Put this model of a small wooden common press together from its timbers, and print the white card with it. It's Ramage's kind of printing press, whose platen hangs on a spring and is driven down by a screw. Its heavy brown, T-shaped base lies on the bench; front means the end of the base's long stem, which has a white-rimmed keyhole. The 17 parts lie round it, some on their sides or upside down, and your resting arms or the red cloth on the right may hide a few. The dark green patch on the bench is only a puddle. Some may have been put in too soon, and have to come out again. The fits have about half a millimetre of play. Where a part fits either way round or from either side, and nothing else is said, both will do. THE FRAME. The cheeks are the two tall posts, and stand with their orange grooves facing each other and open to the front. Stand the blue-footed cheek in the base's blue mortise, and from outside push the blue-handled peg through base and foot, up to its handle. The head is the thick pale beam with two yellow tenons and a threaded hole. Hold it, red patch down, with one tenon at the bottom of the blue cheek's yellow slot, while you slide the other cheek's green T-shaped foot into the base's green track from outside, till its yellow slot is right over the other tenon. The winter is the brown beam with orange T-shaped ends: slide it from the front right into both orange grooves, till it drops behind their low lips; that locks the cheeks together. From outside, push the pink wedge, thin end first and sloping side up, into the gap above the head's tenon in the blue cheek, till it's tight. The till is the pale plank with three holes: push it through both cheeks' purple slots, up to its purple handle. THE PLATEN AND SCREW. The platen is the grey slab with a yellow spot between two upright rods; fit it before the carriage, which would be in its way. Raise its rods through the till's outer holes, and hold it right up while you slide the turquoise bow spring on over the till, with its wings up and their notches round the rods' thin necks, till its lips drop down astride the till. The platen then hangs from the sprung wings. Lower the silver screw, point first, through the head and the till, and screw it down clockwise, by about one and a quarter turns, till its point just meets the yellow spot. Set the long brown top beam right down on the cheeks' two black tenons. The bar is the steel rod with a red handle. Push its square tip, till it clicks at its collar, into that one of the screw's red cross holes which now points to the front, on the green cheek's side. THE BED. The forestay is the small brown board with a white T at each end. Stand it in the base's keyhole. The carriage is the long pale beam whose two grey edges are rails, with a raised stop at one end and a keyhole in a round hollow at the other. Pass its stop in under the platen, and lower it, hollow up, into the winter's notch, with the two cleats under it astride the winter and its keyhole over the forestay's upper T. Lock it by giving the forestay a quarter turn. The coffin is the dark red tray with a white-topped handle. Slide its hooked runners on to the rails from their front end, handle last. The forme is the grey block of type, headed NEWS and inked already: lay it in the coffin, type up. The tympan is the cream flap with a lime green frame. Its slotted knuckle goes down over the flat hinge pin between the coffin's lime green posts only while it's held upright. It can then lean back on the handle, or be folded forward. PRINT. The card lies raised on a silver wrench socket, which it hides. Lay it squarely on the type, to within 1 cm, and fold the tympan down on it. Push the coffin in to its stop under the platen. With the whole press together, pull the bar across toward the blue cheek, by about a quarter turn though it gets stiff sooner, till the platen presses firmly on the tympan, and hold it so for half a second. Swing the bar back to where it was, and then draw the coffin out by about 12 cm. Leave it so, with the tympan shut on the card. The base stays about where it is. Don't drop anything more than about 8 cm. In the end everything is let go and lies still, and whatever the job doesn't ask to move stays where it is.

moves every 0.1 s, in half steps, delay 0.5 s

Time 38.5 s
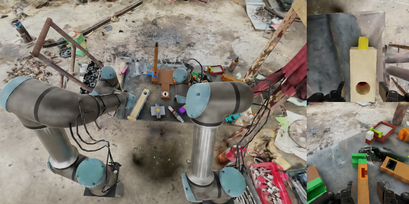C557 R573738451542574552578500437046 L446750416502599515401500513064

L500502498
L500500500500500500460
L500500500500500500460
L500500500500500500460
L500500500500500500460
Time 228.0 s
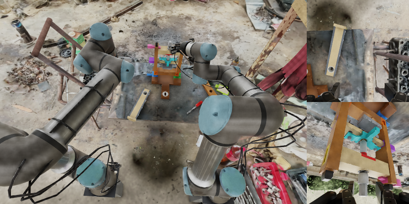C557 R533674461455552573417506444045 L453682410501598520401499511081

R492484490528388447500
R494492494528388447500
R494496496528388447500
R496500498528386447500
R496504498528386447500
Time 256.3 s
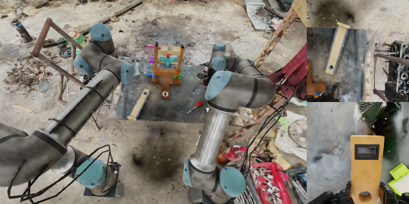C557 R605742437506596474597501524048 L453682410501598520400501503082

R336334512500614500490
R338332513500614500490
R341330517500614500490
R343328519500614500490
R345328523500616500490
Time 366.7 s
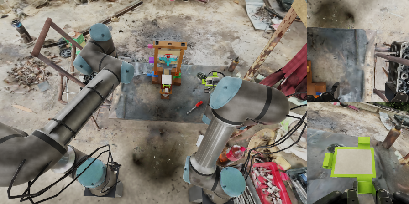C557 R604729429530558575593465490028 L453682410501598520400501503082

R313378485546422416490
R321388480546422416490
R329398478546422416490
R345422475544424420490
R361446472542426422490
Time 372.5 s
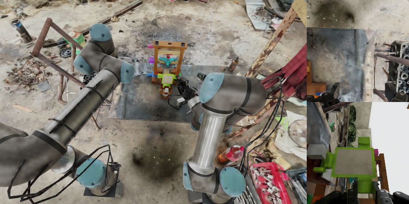C557 R539700423457500590500400500028 L453682410501598520400501503082

R502506502
R502506502
hold
hold
hold
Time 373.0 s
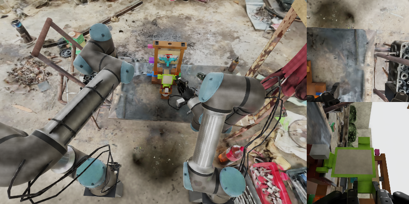C557 R539701423457500590500400500028 L453682410501598520400501503082

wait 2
R500502500496500500490
R500502502
R500502506488498501490
R500500510482498501490
R501500514476498501490
R501500518472500501490
R501502524462500502490
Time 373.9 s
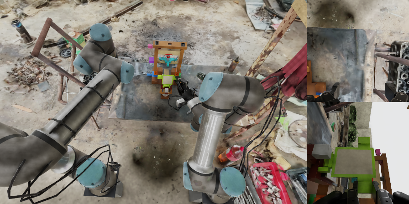C557 R539702424457500590500400500028 L453682410501598520400501503082

R501504530452500502490
R502506534446500502490
R502510536440500503490
R502512536438500503490
R502514536438500503490
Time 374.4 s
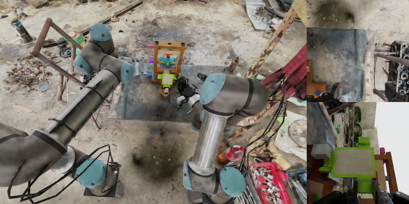C557 R539703426457511590501401512028 L453682410501598520400501503082

R502518534436500503490
R501520532436500503490
R501522530436500503490
R501524530436500503490
R501526528436500505490
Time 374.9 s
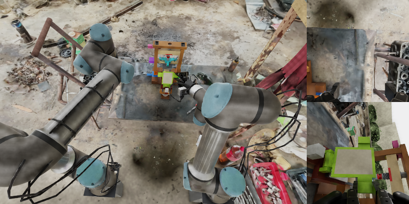C557 R540704432456536582502409541028 L453682410501598520400501503082

R501528526436500505490
R499530524436500505490
R501530522436500503490
R499532520436500503490
R499536518436500503490
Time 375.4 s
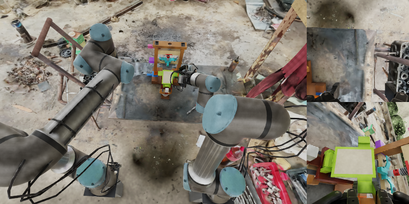C557 R540708437455561566504428569028 L453682410501598520400501503082

R499534514442500503490
R499530512448500502490
R498526508456500502490
R498524508460500502490
R498522506464500502490
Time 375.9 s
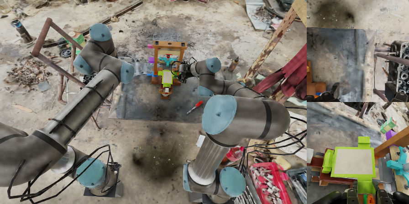C557 R540713440454578542506455589028 L453682410501598520400501503082

R498522504466500502490
R498516504476500501490
R498512502484500501490
R498508502490500500490
R500504502
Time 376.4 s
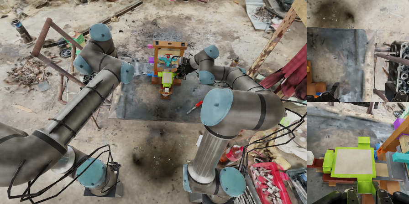C557 R540717442453586522506479598028 L453682410501598520400501503082

hold
hold
hold
hold
hold
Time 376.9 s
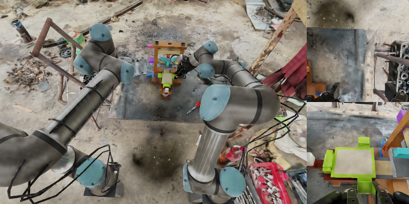C557 R540719442452587512507490599028 L453682410501598520400501503082

hold
R500500500502500500514 L538520502500500500460
R500500500502500500513 L576538503500500500460
R500500498502500500513 L620568502500500500460
R500500498500500500513 L652592501
R514474493500500500513 L672610498500500500460
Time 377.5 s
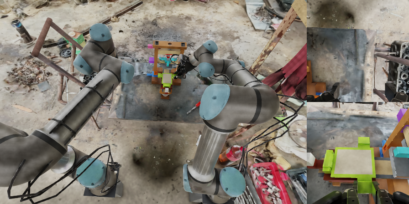C557 R540719442452587512507490599028 L453682410501598520400501503082

R528448489 L682622496500500500460
R544424466500514498500 L688624489500500500460
R558406447500528496500 L689624483502502500460
R572392415498550492500 L693618477516504501463
R583384386498568490500 L697612473530508503474
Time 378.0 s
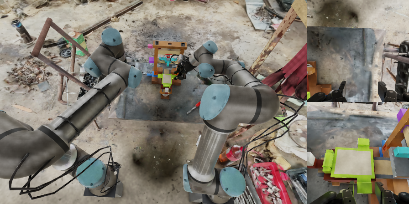C557 R540719442453587512506489599041 L468690410501598520400501503047

R592376368497584486500 L695600471546510494488
R597372355497594484500 L693590469557512487500
R601370351497602484500 L663580478555510481500
R603370347497608482500 L635574486547510478500
R603368347497610482500 L590554492533506482500
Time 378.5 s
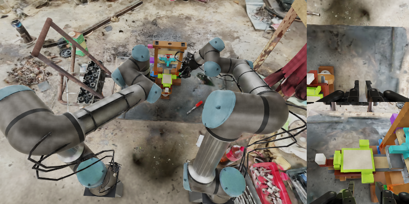C557 R548706435457588518520490598041 L496709409501597523400500504005

R605368347497612482500 L556536495519504487498
R605364347497612482500 L528520497512502493498
R605362347497612482500 L514510497506502496498
R603360347497612482500 L506504500
R601356347497610482500 L502502500
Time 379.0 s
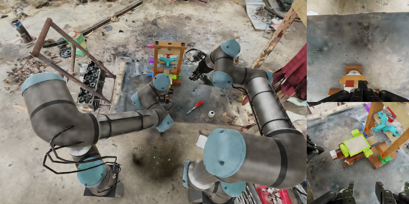C557 R563686413478592534564487576041 L522722406510588547401505510002

R599354345497608482500
R599352345497606482500
R597352345499604482500
R595352343499600482500
R585362354499588484500
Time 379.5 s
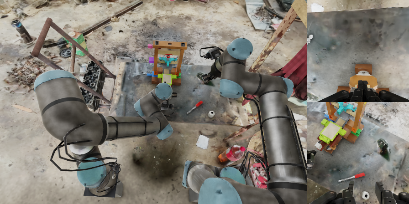C557 R579666390509593536594481528041 L525724405513585551401508512002

R578372362499578486500
R555406399498554490500
R535438432498536494500
R520464461500520496500
R509482482500510498500
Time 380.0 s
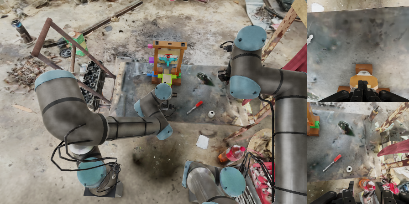C557 R593644367533591523593472476041 L525724405514585552401508512002

R506490492
R502494496
hold
hold
hold
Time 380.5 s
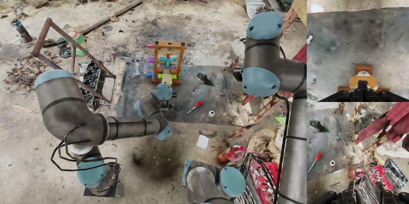C557 R600633355541590514584468456041 L525724405513585551401508512002

hold
hold
hold
hold
L502502510
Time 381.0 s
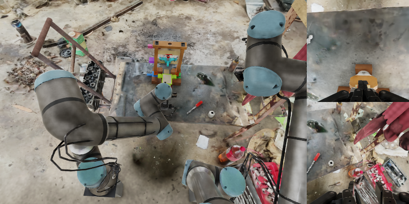C557 R600632355542590513583468455041 L525724406513585551401508512002

L503502522500498502498
L503502528
L501502530
L502502540
L502502552
L503502562
L503502570
L505502574
L505502574
L505502576
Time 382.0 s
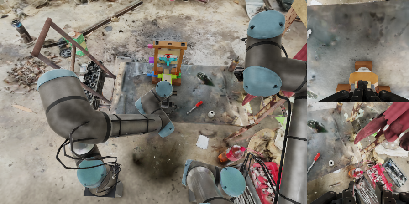C557 R600632355542590513583468455041 L526724410513585552401508511002

L505502576
L505502576
L503502576
L503504574
L503504574
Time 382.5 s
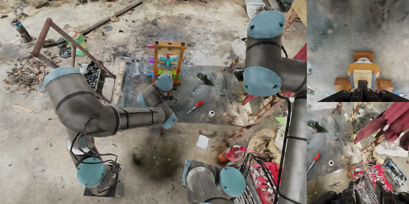C557 R600632355542590513583468455041 L526724421512585552401508511002

L503504562
L502504550
L502504534
L501504520
L500504510
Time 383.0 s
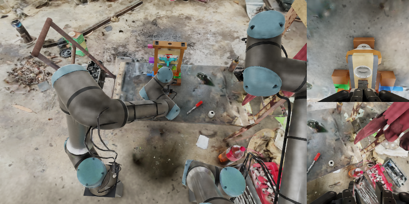C557 R600632355542590513583468455041 L527723432513585552401508511002

L498504504
L498504502
hold
L500502502
L500502504
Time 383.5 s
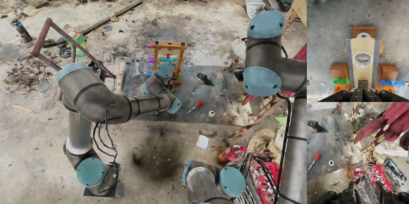C557 R600632355542590513583468455041 L528724438513585552401508511002

L500500504
L500500506
L500500506
L500500506
L500498506
L500498506
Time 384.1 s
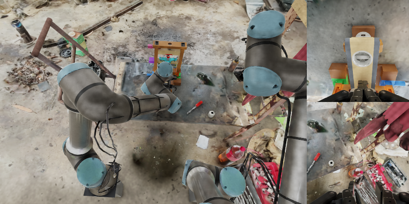C557 R600632355542590513583468455041 L528724439512585552401507511002

L500498506
L500498506
L500500506
L502500506
L502500506
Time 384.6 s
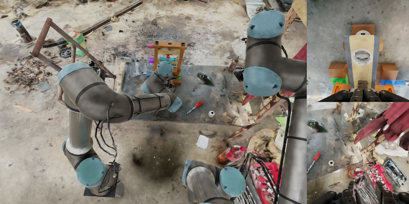C557 R600632355542590513583468455041 L528724440512585552401507511002

L502498506
L500498508
L500500500
hold
hold
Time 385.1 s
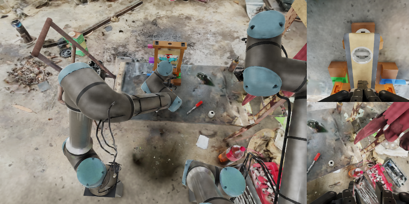C557 R600632355542590513583468455041 L528724441512585552401507511002

L500498496
L500498494
L500496492
L500496492
L500494492
L502494494
L502496496
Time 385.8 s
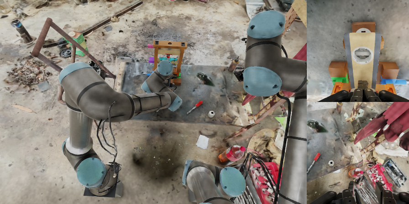C557 R600632355542590513583468455041 L528724441512585551401507511002

L502496496
L502496496
L502496498
hold
hold
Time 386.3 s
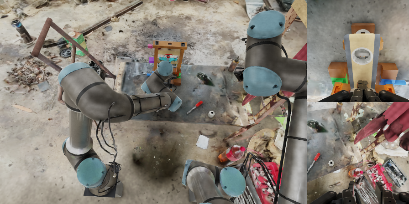C557 R600632355542590513583468455041 L528724440512585551401507511002

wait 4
L491484480500500500535
L484468461500500500535
L496466450498500500535
L508468448498502500535
L546490448494514504527
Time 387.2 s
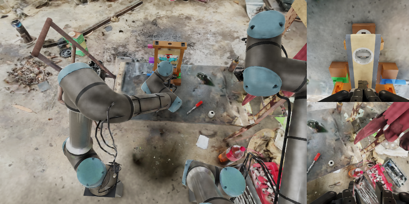C557 R600632355542590513583468455041 L528724440512585552401508511002

L578508448488526511513
L615536439481546517500
L647554431473562523500
L664570416467574528500
L674576406461584530500
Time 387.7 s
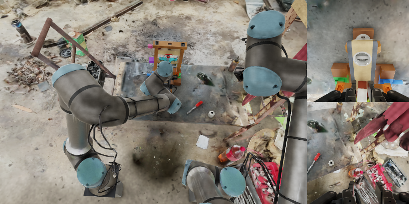C557 R600632355542590513583468455041 L528719434513585551401508512037

L679572398461588532500
L681566394459590532500
L676556402465578528500
L666546412469568523500
L637548434479546515500
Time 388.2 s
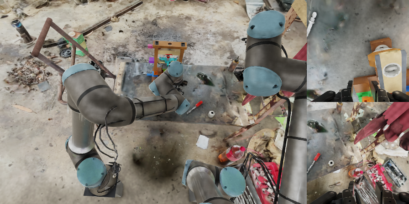C557 R600632355542590513583468455041 L547726424516592536408501539037

L608552453486530511500
L571542471492516506500
L543532484496508504500
L522520491
L510512496
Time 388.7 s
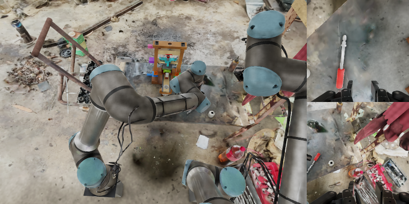C557 R600632355542590513583468455041 L574734410512598513431499573037

L504508498
L502506498
L502504498
hold
hold
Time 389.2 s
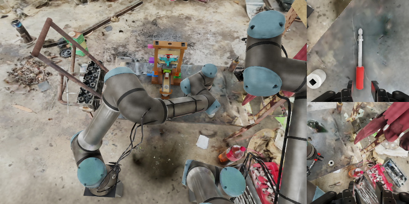C557 R600632355542590513583468455041 L582739407510599509436500577037

hold
hold
hold
L502522504
L504544506500500498500
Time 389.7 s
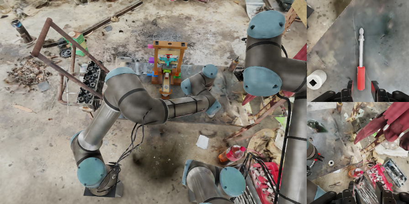C557 R600632355542590513583468455041 L583740406510599509437500577037

L504564508
L504576508
L502570506
L500560506
L500546504
L498532504
L498520502
L498512502
L498508502500498500463
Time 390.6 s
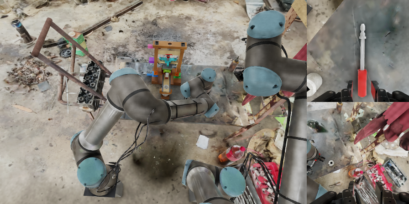C557 R600632355542590513583468455041 L584749407511599509437500577037

L498504502500498500463
L498504502500498500463
hold
L498500502500500500471
L498500500500500500482
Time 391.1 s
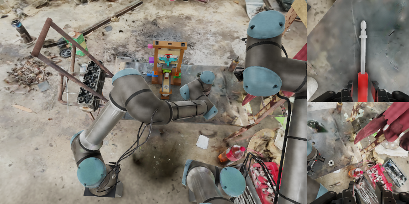C557 R600632355542590513583468455041 L584753407511599509437500577037

L498500500500500500482
L500500500500500500482
hold
hold
hold
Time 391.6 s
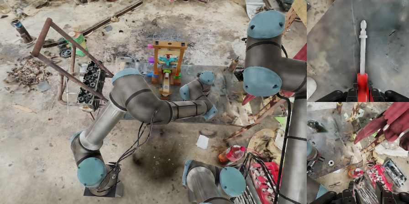C557 R600632355542590513583468455041 L584753408511599509436500577018

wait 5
L498470500502504500490
L496442502504508500490
L483418515516526499490
L471398529526544497490
L448384548540566496490
L431374565550584494490
L419362576558594493490
L414354582562602493490
L414348584566606495490
L414344584568606495490
L416346584568608495490
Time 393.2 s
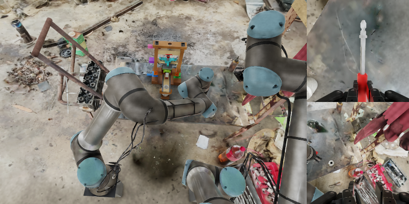C557 R600632355542590513583468455041 L579741412514597517453491588018

L420350584568608495490
L424366588566606493490
L426382591566604493490
L436422593558592493490
L442458593552580494490
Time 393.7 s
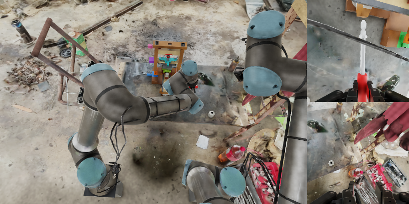C557 R600632355542590513583468455041 L566719424532588535504462592018

L459480570538556496490
L474492549524536497490
L485496529514520497490
L495496514508510500490
L498496508504504500490
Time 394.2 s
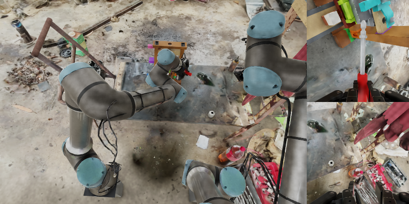C557 R600632355542590513583468455041 L555703438555574538545436562018

L500496504
L500496502
hold
hold
hold
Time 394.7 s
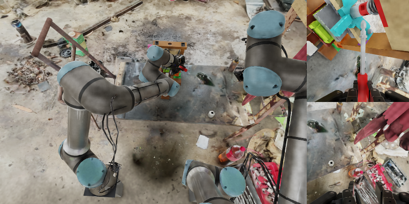C557 R600632355542590513583468455041 L552703444561570536552430548018

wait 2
L502498500502498500490
L502498500502496502490
hold
L500500500
L498500502502496502490
L498502504
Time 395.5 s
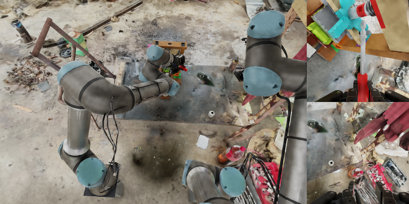C557 R600632355542590513583468455041 L552702444562570536552429548018

L496502504
L496502504
L496500504
L496500504
L494500506
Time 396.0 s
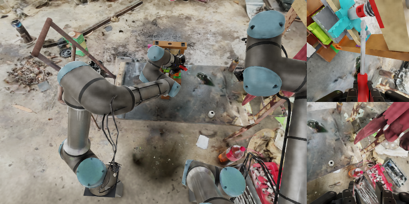C557 R600632355542590513583468455041 L552702444560570539552429548018

L494500506
L492500508
L494500508
L494502508
L494502506
L494504506
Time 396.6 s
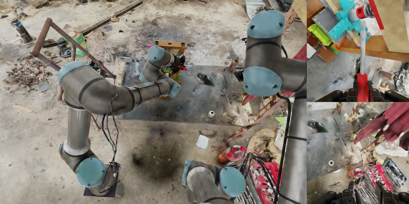C557 R600632355542590513583468455041 L552702445560570539552429548018

L494504506
L492504508
L492504508
L492504508
L494502508
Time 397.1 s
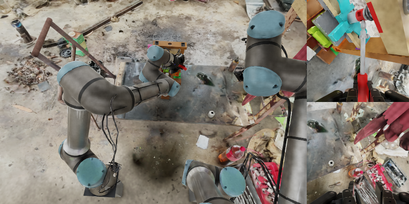C557 R600632355542590513583468455041 L551702446560570539552429548018

L496502506
L498502504
hold
hold
hold
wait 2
